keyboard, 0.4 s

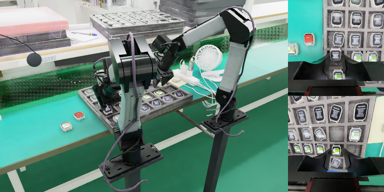R 73 511 1000, -39 84 39, 82 12 56, 47. L -164 535 831, -41 70 58, 80 -2 60, 39. Camera 584, 0 50 86, 100 0 0

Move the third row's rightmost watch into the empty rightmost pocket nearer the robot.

R> d8 w46 k4 e1 l4 x1 L> s1 x12
